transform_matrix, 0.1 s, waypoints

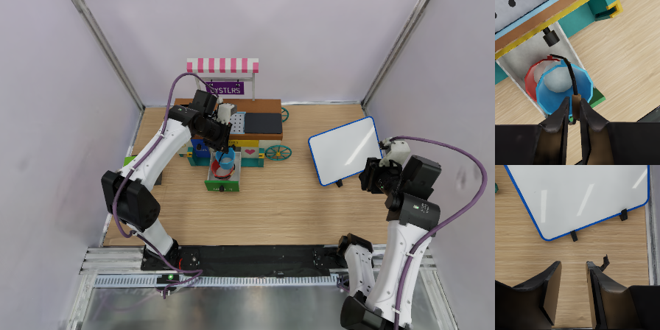R 207 -351 234, 82 -1 -57, -1 -100 1, 31. L 345 103 197, 31 -45 -84, -53 -82 24, 9. Camera -116 13 863, 51 2 -86, -1 -100 -2
right matrix: 0.572 -0.005 0.820 0.207 0.006 -1.000 -0.010 -0.351 0.820 0.011 -0.572 0.234; gripper: 0.031
left matrix: 0.789 -0.529 0.313 0.345 -0.370 -0.815 -0.446 0.103 0.491 0.236 -0.839 0.197; gripper: 0.009

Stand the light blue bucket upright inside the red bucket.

right matrix: 0.570 -0.005 0.822 0.207 0.007 -1.000 -0.011 -0.351 0.822 0.012 -0.570 0.234; gripper: 0.032
left matrix: 0.795 -0.518 0.316 0.342 -0.354 -0.819 -0.452 0.124 0.492 0.247 -0.835 0.200; gripper: 0.000
